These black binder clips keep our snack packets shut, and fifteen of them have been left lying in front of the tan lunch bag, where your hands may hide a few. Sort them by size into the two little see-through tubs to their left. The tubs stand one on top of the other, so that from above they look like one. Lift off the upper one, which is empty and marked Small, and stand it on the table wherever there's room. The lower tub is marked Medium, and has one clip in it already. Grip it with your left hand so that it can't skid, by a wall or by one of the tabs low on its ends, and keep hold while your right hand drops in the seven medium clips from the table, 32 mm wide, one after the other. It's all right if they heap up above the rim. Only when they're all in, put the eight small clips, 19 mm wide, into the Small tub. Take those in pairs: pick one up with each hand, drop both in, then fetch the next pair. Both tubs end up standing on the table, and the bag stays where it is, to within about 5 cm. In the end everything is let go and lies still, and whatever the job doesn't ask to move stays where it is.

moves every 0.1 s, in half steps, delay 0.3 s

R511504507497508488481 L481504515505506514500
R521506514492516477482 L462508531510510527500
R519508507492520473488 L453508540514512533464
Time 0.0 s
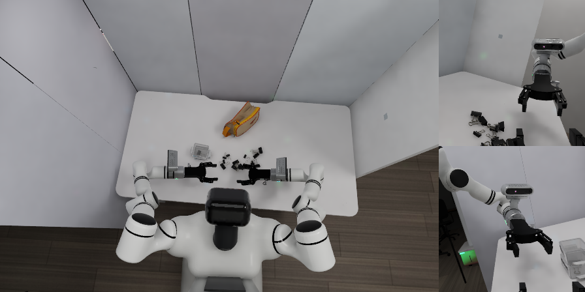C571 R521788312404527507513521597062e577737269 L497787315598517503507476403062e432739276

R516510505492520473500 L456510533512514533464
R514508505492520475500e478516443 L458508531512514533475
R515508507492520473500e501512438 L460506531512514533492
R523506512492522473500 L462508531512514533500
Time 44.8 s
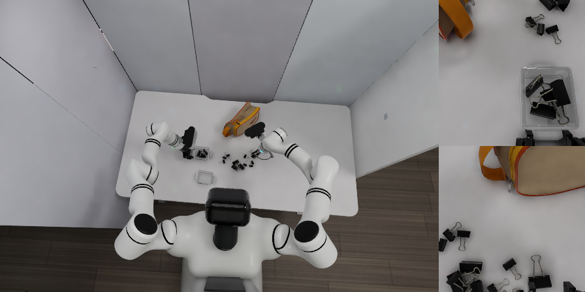C571 R547812343494599511586500550040e584712295 L466818347533594498487503401039e434721299

R490516503
R492512501
R494510500
R496506500500498500460
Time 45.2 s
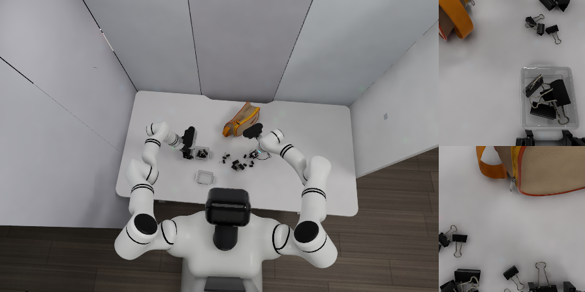C571 R546817344494599510586500551040e580714295 L466818347533594498487503401039e434721299

R496502500500498500460
R496500500500500500469
R496500500500500500469
R496498500500500500469
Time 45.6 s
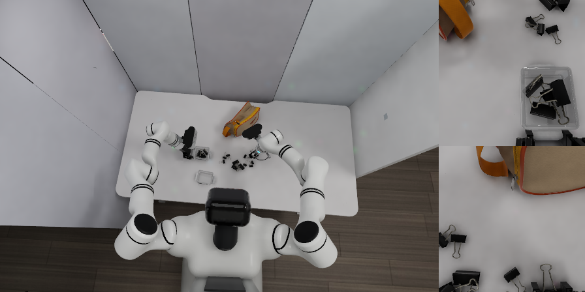C571 R546819345494599510586500551031e578715295 L466818347533594498487503401039e434721299

R490472501
R484448499
R458434505
R436434507
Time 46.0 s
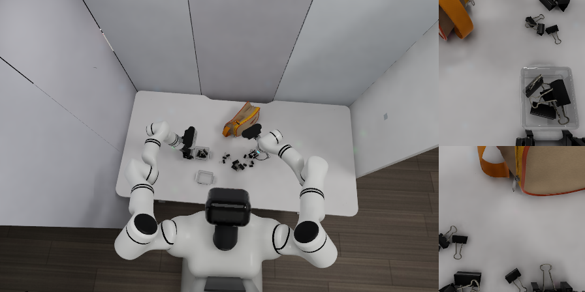C571 R545818344494599510586500551031e578714296 L466818347533594498487503401039e434721299

R448458506e475492512
R482488501e490504501
R506504496
R502502498
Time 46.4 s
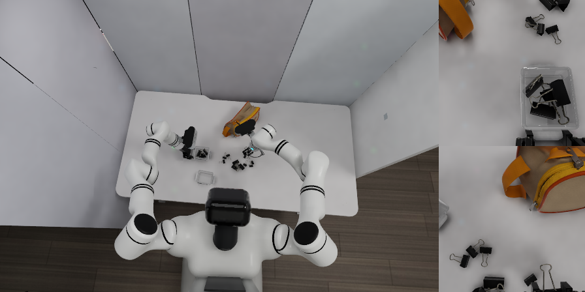C571 R535806345493599511586500551031e577710299 L466818347533594498487503401039e434721299

hold
hold
hold
hold
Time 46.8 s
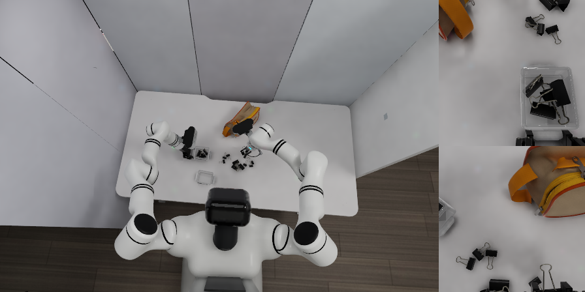C571 R534806345494599511586500551031e575711299 L466818347533594498487503401039e434721299

R470500500502498506490
R440498500505496512490
R432496501505494514490
R434496503505494516490
R428496503507494518490
R428498501505494518490
R428498499505494518490
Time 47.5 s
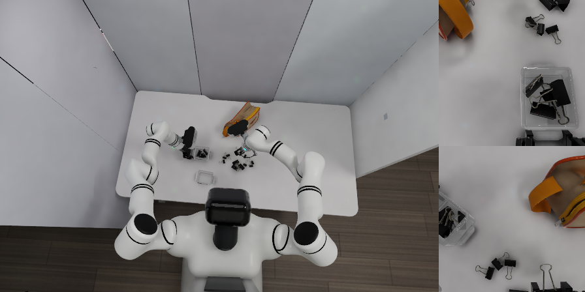C571 R524806345486598513585505553031e574712298 L466818347533594498487503401039e434721299

R426498501505494520490
R428498499505492520490e487526485
R430498499505494520490e485526485
R426500497505494520490
